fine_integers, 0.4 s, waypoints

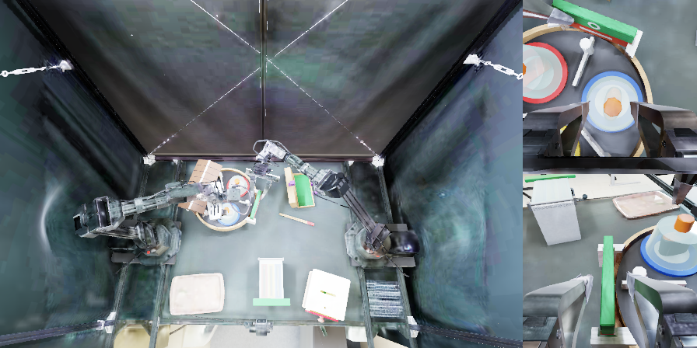R 179 26 151, -87 25 -42, 27 96 0, 33. L 116 153 178, 4 -34 -94, -100 -9 -1, 45. Camera -221 -1 1245, 42 1 -91, 1 -100 0
17903,2597,15105,-2752,-19918,-1771,3288,11646,15260,17847,21274,-19440,3863,4457

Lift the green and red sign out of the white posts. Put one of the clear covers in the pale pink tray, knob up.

17781,2548,10967,-3021,-19852,-1568,2772,11183,15859,15534,21245,-19502,3696,4000
